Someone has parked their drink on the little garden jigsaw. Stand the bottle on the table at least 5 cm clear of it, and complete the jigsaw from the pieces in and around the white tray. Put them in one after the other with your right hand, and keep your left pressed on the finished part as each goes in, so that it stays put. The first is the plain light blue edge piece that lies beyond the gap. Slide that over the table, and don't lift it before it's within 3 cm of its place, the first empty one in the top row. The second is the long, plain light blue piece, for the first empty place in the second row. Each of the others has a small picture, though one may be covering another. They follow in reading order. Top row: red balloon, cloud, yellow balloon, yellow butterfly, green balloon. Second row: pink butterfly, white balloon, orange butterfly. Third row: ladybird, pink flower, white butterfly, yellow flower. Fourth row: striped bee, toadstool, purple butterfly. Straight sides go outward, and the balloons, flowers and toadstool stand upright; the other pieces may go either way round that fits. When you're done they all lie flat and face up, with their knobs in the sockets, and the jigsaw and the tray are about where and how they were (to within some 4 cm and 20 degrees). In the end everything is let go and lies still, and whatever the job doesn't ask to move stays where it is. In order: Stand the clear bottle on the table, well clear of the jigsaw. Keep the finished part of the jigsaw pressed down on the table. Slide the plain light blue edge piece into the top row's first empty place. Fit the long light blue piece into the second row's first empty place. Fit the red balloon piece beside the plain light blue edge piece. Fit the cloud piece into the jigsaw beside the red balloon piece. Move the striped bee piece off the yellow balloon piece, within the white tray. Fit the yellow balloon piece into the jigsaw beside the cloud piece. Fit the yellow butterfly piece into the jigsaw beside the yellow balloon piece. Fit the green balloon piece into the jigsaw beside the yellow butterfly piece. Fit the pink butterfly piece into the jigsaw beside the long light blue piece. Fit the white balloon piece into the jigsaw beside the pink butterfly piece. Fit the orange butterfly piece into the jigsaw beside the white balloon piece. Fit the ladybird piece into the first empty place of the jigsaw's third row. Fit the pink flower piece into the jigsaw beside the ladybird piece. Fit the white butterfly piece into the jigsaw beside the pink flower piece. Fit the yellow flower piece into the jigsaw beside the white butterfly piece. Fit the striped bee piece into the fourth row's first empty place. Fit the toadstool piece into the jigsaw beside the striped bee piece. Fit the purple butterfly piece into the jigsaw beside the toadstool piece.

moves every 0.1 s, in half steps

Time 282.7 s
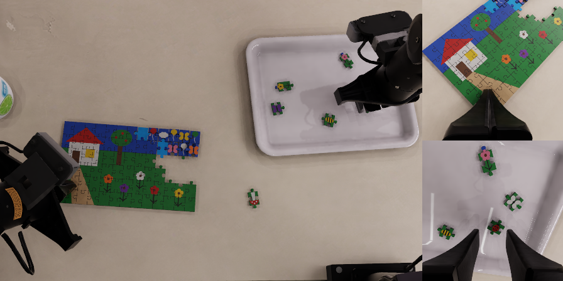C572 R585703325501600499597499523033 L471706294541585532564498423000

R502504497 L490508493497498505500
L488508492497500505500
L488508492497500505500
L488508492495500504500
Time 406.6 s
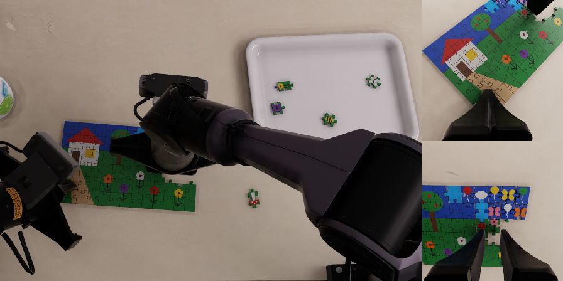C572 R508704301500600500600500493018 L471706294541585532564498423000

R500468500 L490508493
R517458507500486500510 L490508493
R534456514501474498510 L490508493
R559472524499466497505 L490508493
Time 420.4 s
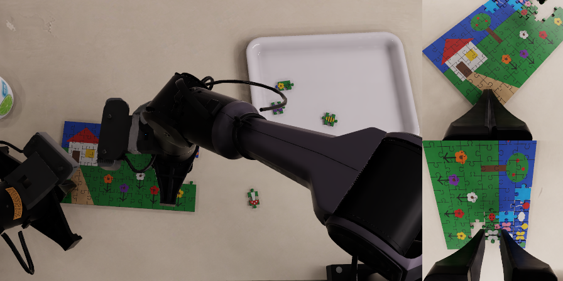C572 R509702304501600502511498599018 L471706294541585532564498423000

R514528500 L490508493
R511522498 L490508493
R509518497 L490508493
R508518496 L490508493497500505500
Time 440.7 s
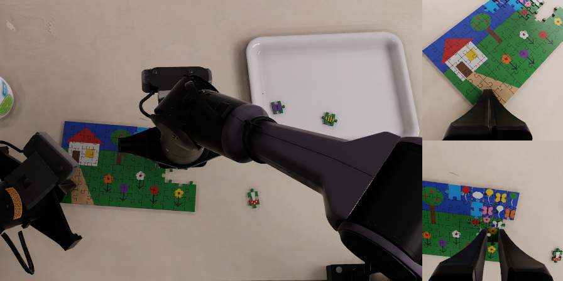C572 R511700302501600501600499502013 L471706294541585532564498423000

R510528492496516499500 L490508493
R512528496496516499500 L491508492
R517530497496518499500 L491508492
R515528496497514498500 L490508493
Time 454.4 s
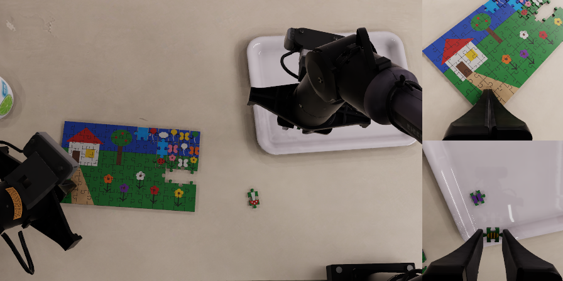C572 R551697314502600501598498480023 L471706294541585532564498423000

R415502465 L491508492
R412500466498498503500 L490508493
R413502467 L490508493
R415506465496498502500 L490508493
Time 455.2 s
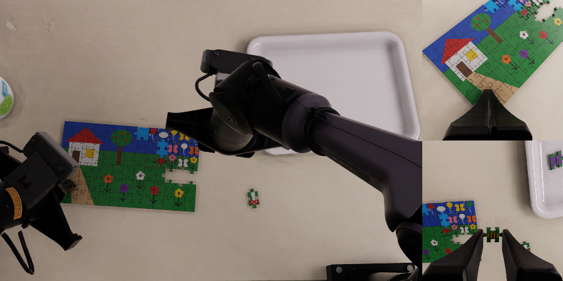C572 R524695305500600502599500485023 L471706294541585532564498423000

R420510461496498499500 L490508493
R420510461496498499500 L491508492
R418510460494496498500 L491508492
R424510462494498498500 L490508493
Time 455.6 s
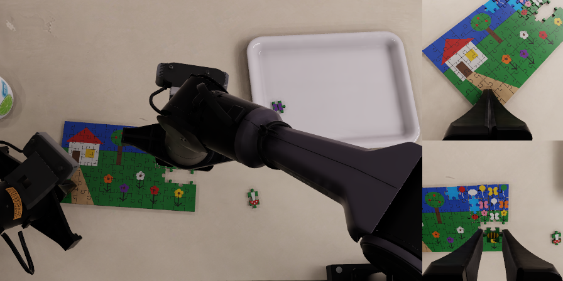C572 R510695300499600502599501487023 L471706294541585532564498423000

R450510470494498498500 L490508493
R464522475 L490508493
R470530477495498497500 L491508492
R472532478 L491508492
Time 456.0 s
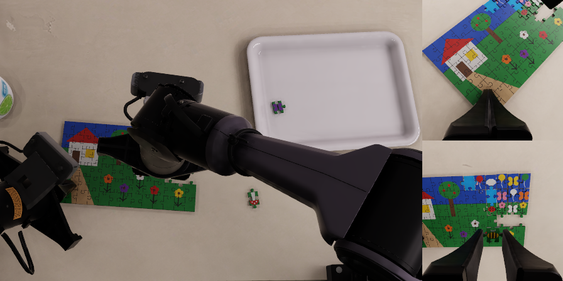C572 R504697298500600501599500488023 L471706294541585532564498423000

R484534484497496498500 L490508493
R494534491 L490508493
R501534496 L490508493
R503534495497496501500 L491508492
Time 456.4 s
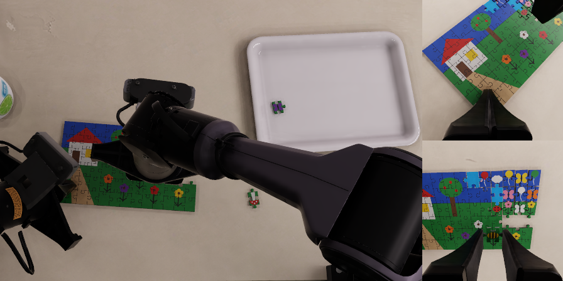C572 R502700297500600501599500489023 L471706294541585532564498423000

R507530493 L491508492
R509528494 L490508493
R512528496 L490508493
R514530497 L490508493
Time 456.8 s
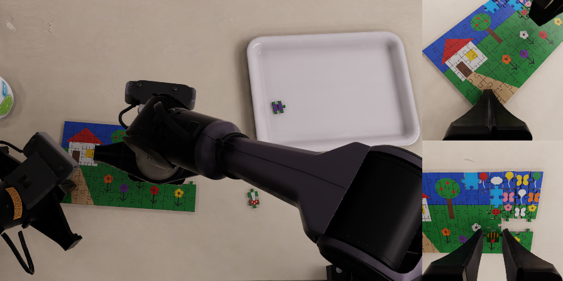C572 R503702297500600501600500491023 L471706294541585532564498423000

R514528497 L491508492
R511524495 L491508492
R507520493 L490508493
R506518492 L490508493
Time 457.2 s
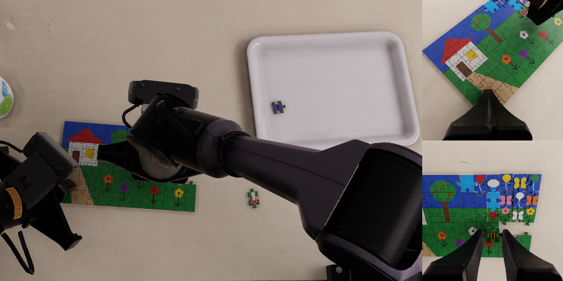C572 R504703298500600501600500491023 L471706294541585532564498423000

R506518492 L490508493
R505514493 L491508492
R503508495 L491508492
R501502498 L490508493
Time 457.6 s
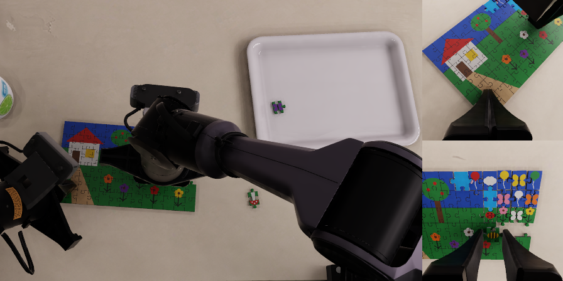C572 R505705297501600499600499491023 L471706294541585532564498423000

L490508493
L490508493
L491508492
L491508492
L490508493
L490508493
R506504499500498500500 L490508493
R510506500 L491508492
R512508501 L491508492
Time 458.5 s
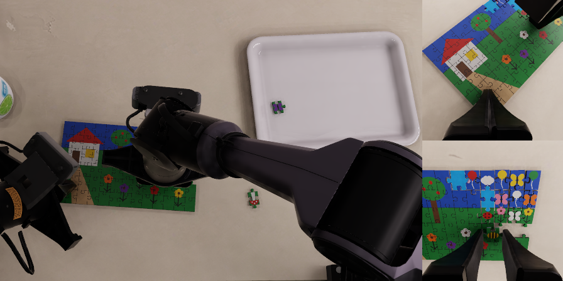C572 R506706297501600499600499492023 L471706294541585532564498423000

R512506501 L490508493
R512506501 L490508493
R510504500 L490508493
R504500501 L491508492
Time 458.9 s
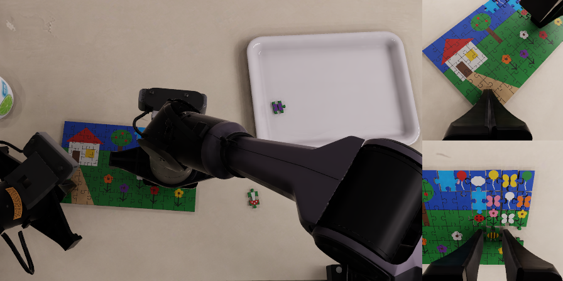C572 R508707297501600499600499492023 L471706294541585532564498423000

R502496501 L491508492
R502496501 L490508493
R500496500 L490508493
R500496500 L490508493
L491508492
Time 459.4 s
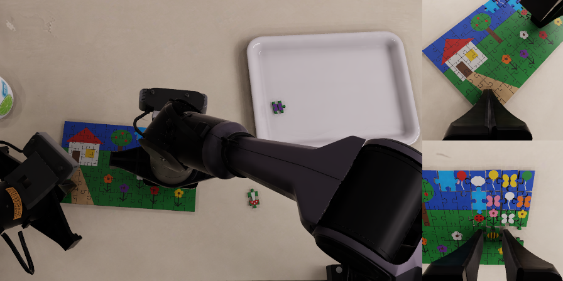C572 R508707297501600499600499492023 L471706294541585532564498423000

L491508492
L490508493
L490508493
L490508493
L491508492
L491508492
L490508493
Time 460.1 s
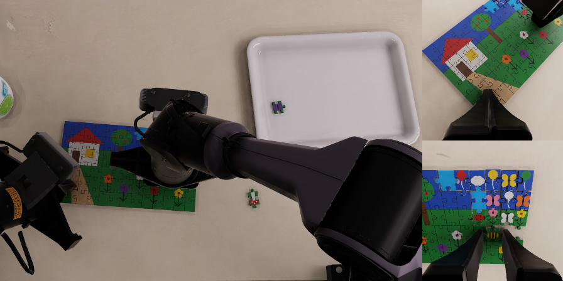C572 R508707297501600499600499492023 L471706294541585532564498423000

R500500500500498500514 L490508493
R499500502500498500506 L490508493497500505500
L491508492
L491508492
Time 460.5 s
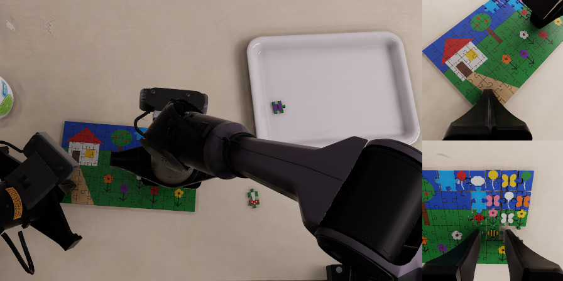C572 R508707297501600499600499492029 L471706294541585532564498423000

L490508493
L490508493
L490508493
R499484502 L491508492
R499468502 L491508492
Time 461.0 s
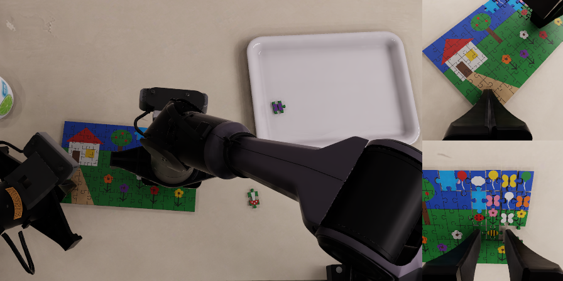C572 R508706297501600499600499492029 L471706294541585532564498423000

R506460499500516500509 L490508493
R512462496500532500509 L490508493
R530476492500546500505 L490508493
R545490488498550499500 L491508492
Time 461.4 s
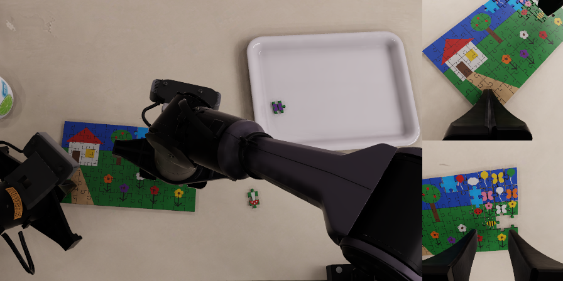C572 R509700296499600499597501477038 L471706294541585532564498423000

R557500484499550497500 L491508492
R559504485499550497500 L490508493
R556504485500550500500 L490508493
R557504488500550500500 L490508493
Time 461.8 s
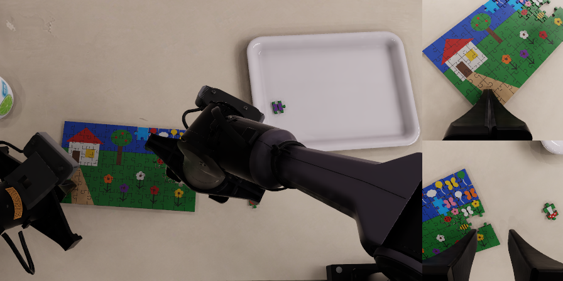C572 R519700293500600498587499451038 L471706294541585532564498423000

R557504488500550500500 L491508492
R556504485500550500500 L491508492
R556504485500550500500 L490508493
R556504485500550500500 L490508493
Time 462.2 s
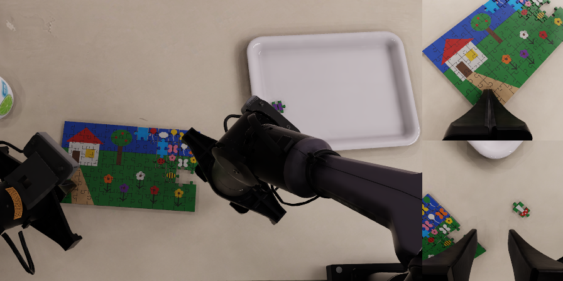C572 R528700291500600499570499429038 L471706294541585532564498423000

R554504486500548500500 L490508493
R545504488500542500500 L491508492497500505500
R538502490500534500500 L491508492
R530506492500538500500 L490508493
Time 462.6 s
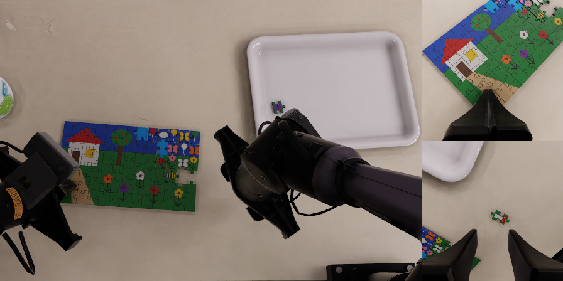C572 R534700290499600499552500415038 L471706294541585532564498423000

R526508491500540500500 L490508493
R519508494500532500500 L490508493
R512512496500524500500 L491508492495500504500
R507516497500520500500 L491508492495500504500
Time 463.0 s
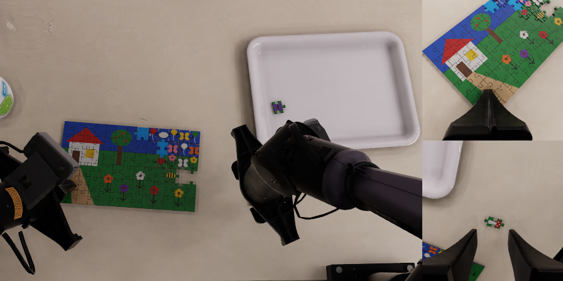C572 R537701290499600500537501407038 L471706294541585532564498423000

R505520496498522499500 L491508492
R505522496498522499500 L490508493
R507520493497516498500 L490508493497500505500
R507516493498510496500 L491508492
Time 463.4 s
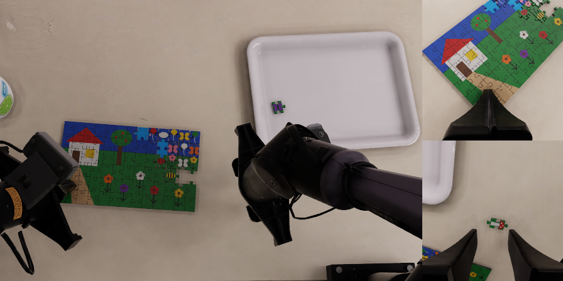C572 R536702290497600502529502404038 L471706294541585532564498423000

R508512491496506495500 L491508492
R508512491496504495500 L490508493
R508512491 L490508493
R508510491 L490508493
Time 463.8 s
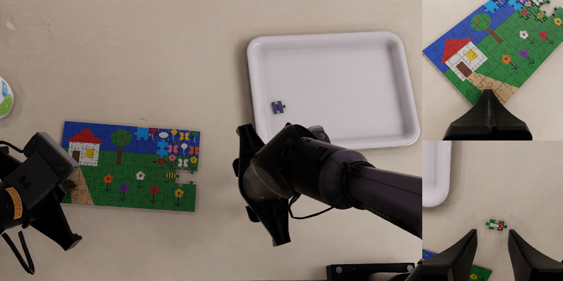C572 R536703290498600501527502404038 L471706294541585532564498423000

R507508493 L491508492
R503506495 L491508492
R502504497 L490508493
L490508493
